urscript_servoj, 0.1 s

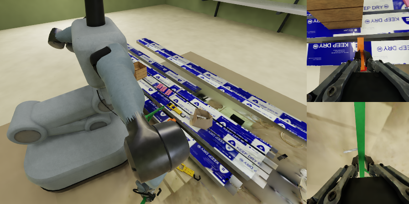R joints -46 3 -74 97 63 -15 7, -23 -515 72, -14 -7 -99, 50 -87 -1, 18. L joints 128 -49 -51 -105 -55 18 -4, 174 501 134, 50 11 -86, 22 -98 0, 9. Camera -43 -671 973, 29 64 -71, 91 -41 0
servoj([-0.7971, 0.0541, -1.2932, 1.7001, 1.0935, -0.2649, 0.1172]) # right
rq_move(210) # right
servoj([2.2355, -0.8602, -0.8929, -1.8327, -0.9537, 0.3158, -0.0759]) # left
rq_move(232) # left

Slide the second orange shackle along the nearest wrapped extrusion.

servoj([-0.8071, -0.0124, -1.3018, 1.7697, 1.0177, -0.1887, 0.1518]) # right
rq_move(253) # right
servoj([2.2331, -0.8598, -0.8905, -1.8298, -0.9529, 0.3141, -0.0750]) # left
rq_move(174) # left
